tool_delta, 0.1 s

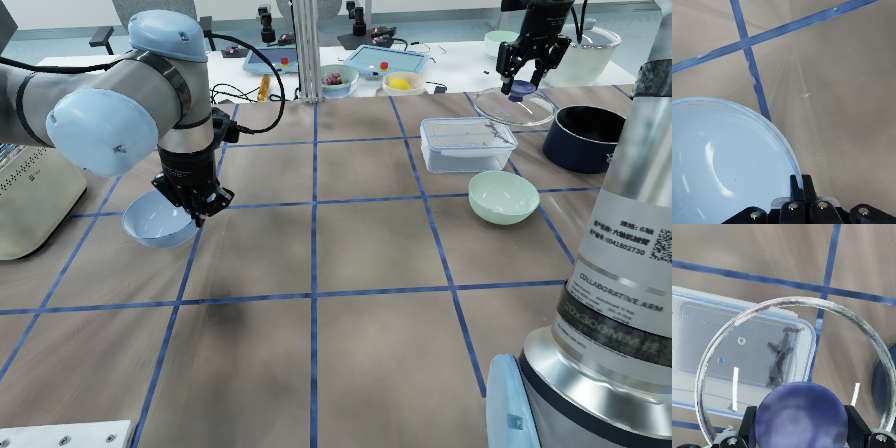R 382 355 723, 0 100 -1, 97 0 22, 62. L -253 432 425, -22 97 5, 95 22 -20, 3. Camera 535, -2 73 69, 100 3 0

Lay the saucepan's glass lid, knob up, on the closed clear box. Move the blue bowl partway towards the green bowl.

R505476501500500500460 L506516498500500500497
